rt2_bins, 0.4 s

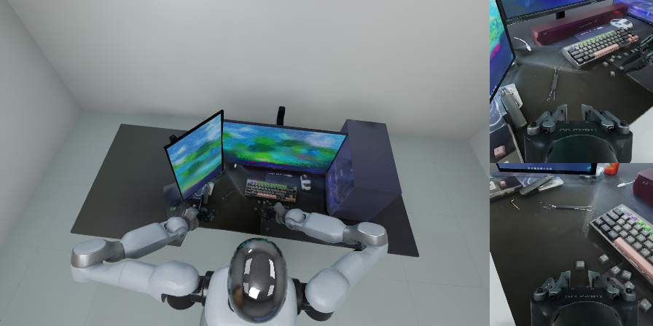R 486 -44 40, 42 54 -73, 79 -61 0, 30. L 434 204 120, 61 -47 -64, -60 -80 1, 25. Camera -105 38 1426, 55 2 -83, 8 -100 3

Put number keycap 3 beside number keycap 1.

0 135 132 126 132 125 126 178 128 128 128 128 128 128 190
